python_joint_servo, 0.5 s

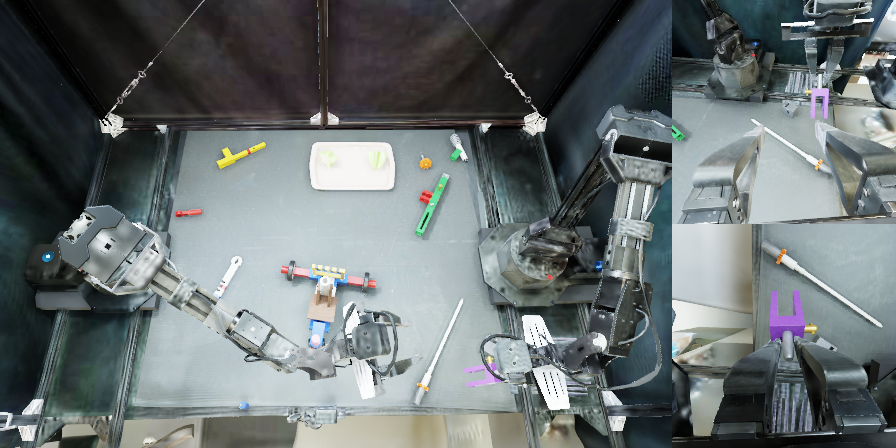R joints 76 -20 40 -24 61 85, -248 -333 153, -8 38 -92, 100 5 -6, 10. L joints -30 29 -11 82 38 -96, -202 -150 225, 17 -93 -32, -98 -18 1, 49. Camera -319 -5 974, 41 -2 -91, -2 -100 2
right.servo_j([1.325, -0.342, 0.703, -0.426, 1.061, 1.487])
right.gripper.move(0.010)
left.servo_j([-0.520, 0.508, -0.186, 1.440, 0.658, -1.683])
left.gripper.move(0.049)

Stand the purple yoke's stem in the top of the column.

right.servo_j([1.458, -0.388, 0.837, -0.779, 1.068, 1.771])
right.gripper.move(0.000)
